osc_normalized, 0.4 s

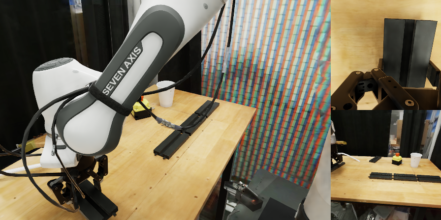R 476 283 46, -1 -1 -100, -1 -100 1, 64. Camera 66 455 508, 57 -67 -47, -76 -65 0

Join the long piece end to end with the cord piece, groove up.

[-0.008, -0.090, 0.000, 0.012, -0.004, -0.201, -0.01]
